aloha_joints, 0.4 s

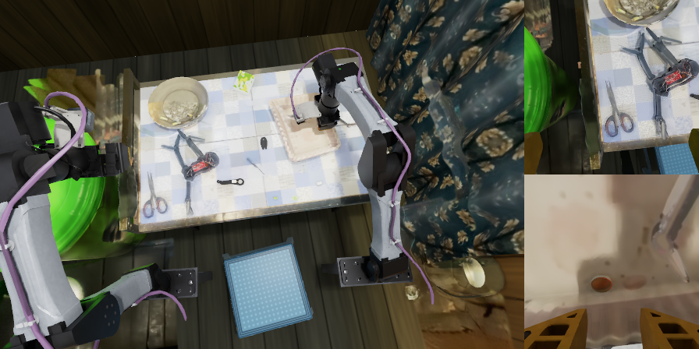R joints 12 139 123 -71 1 -86, 474 -208 52, 6 0 -100, 99 14 6, 30. L joints 12 78 99 -83 5 12, 282 351 315, 48 0 -88, -2 -100 -2, 93. Camera 32 5 876, 31 -1 -95, -6 -100 -1
[0.203, 1.357, 1.722, -1.441, 0.096, 0.202, 1.00, 0.217, 2.420, 2.150, -1.240, 0.012, -1.492, 0.33]

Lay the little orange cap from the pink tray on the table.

[0.203, 1.357, 1.722, -1.441, 0.096, 0.202, 1.00, 0.211, 2.459, 2.152, -1.240, 0.001, -1.532, 0.33]
